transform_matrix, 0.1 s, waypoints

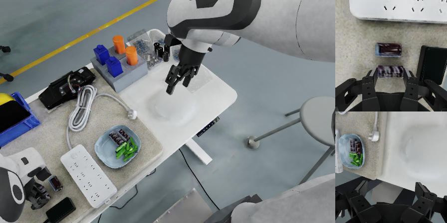R 466 -286 201, -8 42 -91, 16 -89 -42, 85. L 464 240 87, 0 1 -100, -99 -13 0, 45. Camera 143 0 781, 40 -30 -86, -59 -80 1
right matrix: 0.984 0.159 -0.083 0.466 0.179 -0.892 0.415 -0.286 -0.008 -0.423 -0.906 0.201; gripper: 0.085
left matrix: 0.134 -0.991 -0.001 0.464 -0.991 -0.134 0.013 0.240 -0.013 -0.001 -1.000 0.087; gripper: 0.045

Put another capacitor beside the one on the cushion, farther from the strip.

right matrix: 0.983 0.163 -0.080 0.466 0.181 -0.892 0.414 -0.285 -0.004 -0.422 -0.907 0.201
left matrix: 0.121 -0.993 0.000 0.468 -0.993 -0.121 -0.006 0.242 0.006 0.001 -1.000 0.082; gripper: 0.005
